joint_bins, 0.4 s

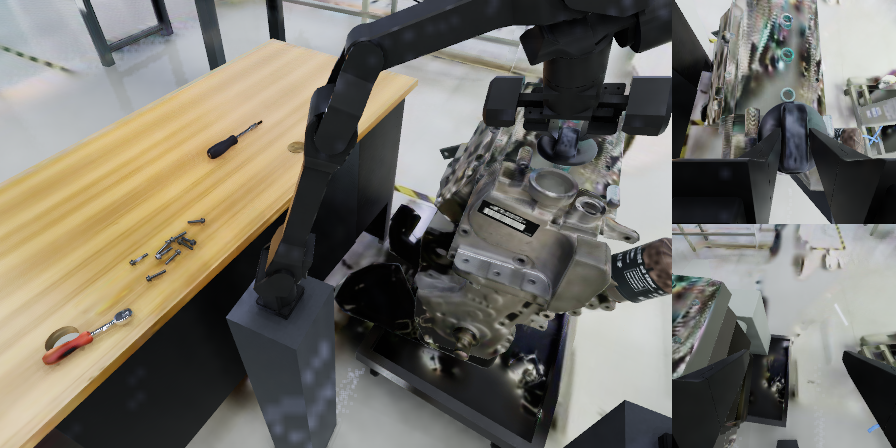R joints -1 71 73 -44 0 1, 354 -315 276, 75 -1 -66, -3 -100 -1, 86. L joints -67 107 129 -86 -24 -62, 219 -32 312, 53 -21 -82, -5 -97 22, 21. Camera -325 40 618, 62 31 -72, 43 -90 -1

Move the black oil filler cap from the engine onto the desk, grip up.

128 128 128 128 128 128 255 175 117 91 154 136 142 0
